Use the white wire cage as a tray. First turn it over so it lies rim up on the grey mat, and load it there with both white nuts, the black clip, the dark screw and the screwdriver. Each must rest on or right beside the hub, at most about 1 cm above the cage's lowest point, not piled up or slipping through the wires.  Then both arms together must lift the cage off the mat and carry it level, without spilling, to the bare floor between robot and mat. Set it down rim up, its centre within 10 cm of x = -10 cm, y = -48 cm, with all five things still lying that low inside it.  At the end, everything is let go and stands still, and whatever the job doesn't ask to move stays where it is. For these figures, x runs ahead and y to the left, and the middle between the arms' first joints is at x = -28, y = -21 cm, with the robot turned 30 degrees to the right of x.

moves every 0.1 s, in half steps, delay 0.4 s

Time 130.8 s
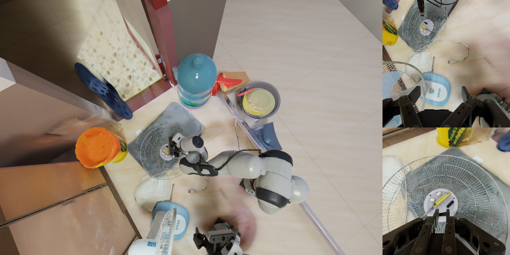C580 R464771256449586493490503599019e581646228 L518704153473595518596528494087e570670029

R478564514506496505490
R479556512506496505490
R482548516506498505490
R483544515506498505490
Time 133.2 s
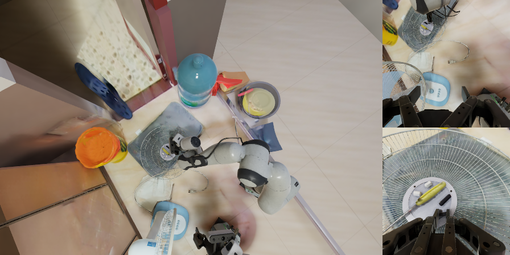C580 R460794258448585494489500599019e571662239 L518704153473595518596528494087e570670029

R504500502
R504498502
R504498502
R504498502
R504498502500502500514 L496504515494506502500
R504498502500502500514 L493508527491512504500
R504478502500502500514 L485516555483524507494
R503460500500502500505 L481522576475532510494
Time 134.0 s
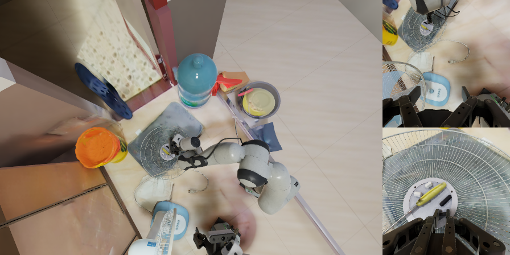C580 R460794258448585494489500599019e571662239 L518704153473595518596528494087e570669030

R498434511499500498500 L479528590468538511489
R495412521495500496500 L478530600465540510495
R497416517494500495500 L482524585470532507495
R492418533493500493500 L479524577473530507495
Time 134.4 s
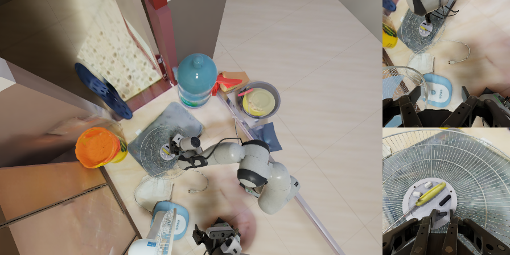C580 R460793259448585495489499599033e572661238 L516706158471594516594531486081e568662034

R488428545491498491500 L474524570475530506495
R484438556490498490500 L472524567477530506500
R479446567489498488506 L469532567477532506495
R476452572491498487506 L467538566476532508495
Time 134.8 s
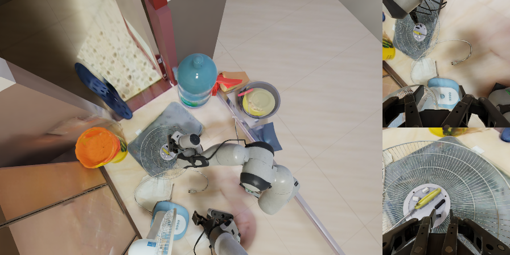C580 R459783264448585495489499599033e573657236 L514711170468595507588532466076e562646047

R471456573491498487505 L465542565476532508495
R466468576488498487500 L461550563476532508495
R459484579488498487500 L457556563476532508495
R455500584488498487500 L455560560476532508495
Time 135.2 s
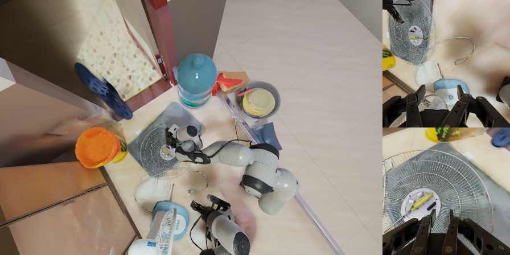C580 R457774274452588492487503599039e574655234 L509716179465594501581531450066e558636061

R454520580490498490505 L451564555477530506495
R455532574490498490505 L449568549477528506495
R458538568491498491505 L447570546480528507500
R463532551493500493500 L459554535484522505500
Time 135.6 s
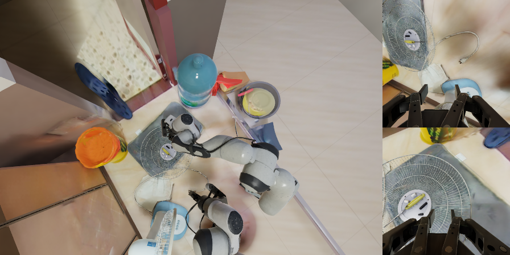C580 R455767286459590488486507599039e573658236 L504725187460592496571527435061e555629076

R466524542492500496500 L458554531486520505500
R470520534492500496500 L453556527486520505500
R476516532494500495500 L446562527485522506500
R480512527494502495500 L452552520488518504500
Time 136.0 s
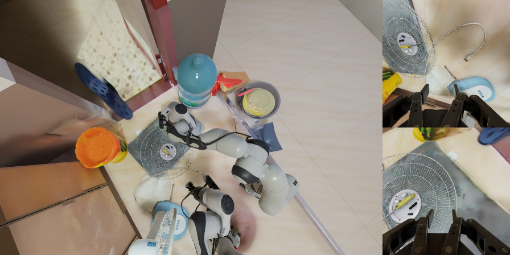C580 R452770296463592485485510598043e569668241 L497736193457590491561522424056e552626091

R484510519495502496500 L448556520487518507493
R485510511 L445560523487520507493
R491508504 L440566523487520507494
R493508500 L450556519488516504500
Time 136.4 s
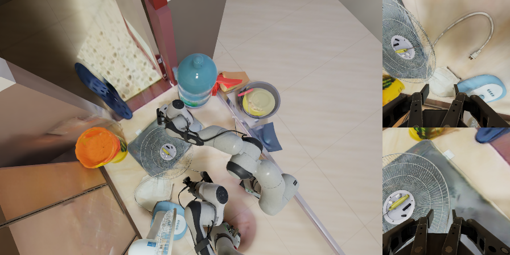C580 R449772301464592483484512598044e566676244 L491746196454588489553517417056e550626103

R496506501 L450554519490516503500
R496506501 L452546520491516504500
R496506501 L454540518494516505500
R496506501 L460534517494514505500
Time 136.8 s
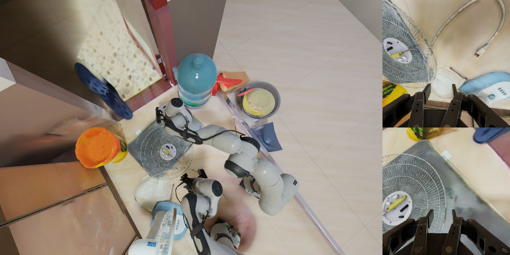C580 R448772302464592483484512598044e565679244 L485756198450586487545513412049e547627114

R496504501 L468524513495510504500
L472518513497508502495
R498498497 L474510512497508502495
R499496496 L475508510498508501500
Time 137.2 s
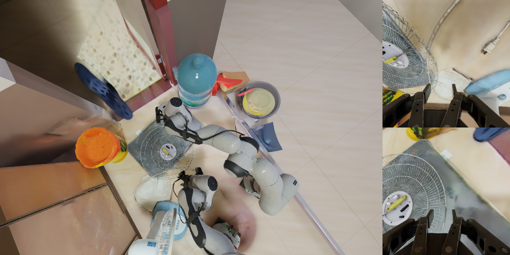C580 R448773302466592482485514598044e564681245 L480764200448584486539509408049e545630124

R499496496 L476506508498508501500
R500496497 L477506509498508501500
R502498499 L479506508500508503500
R503498500 L480502507501506502500
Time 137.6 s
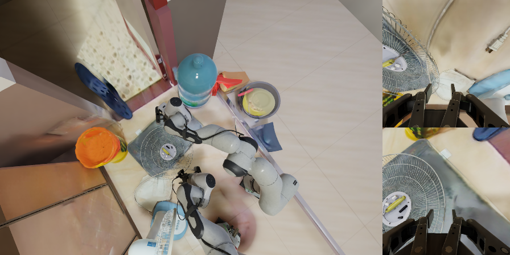C580 R447773302465592482486514598044e564682245 L477768201447583485536506407044e544631129

R504498499 L483498507
R504498499 L486494505
R504498499 L486490505
R504498499 L489490505
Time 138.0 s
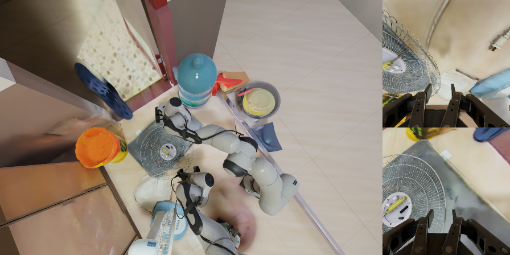C580 R447773302465592482485514598044e564682245 L476770201446583485534505406044e543632131

R504498499 L489488505
L492490503
L496492501
L499494498
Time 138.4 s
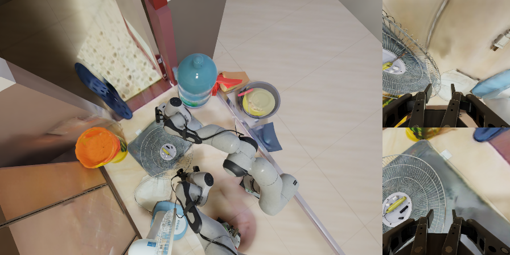C580 R447773302465592482485514598044e564682245 L475771202446583485534505406044e543633132

L502494499
L503494498
L503494498
L503494498
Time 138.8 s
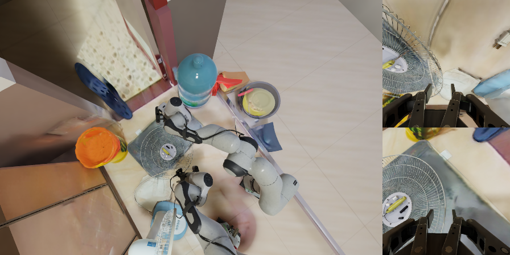C580 R447773302465592482486514598044e564682245 L474770202445583486533506406044e543633132

L503494498
L503496498
L503496498
L502498496
L504500495
L504500495
L503502493
L504502495
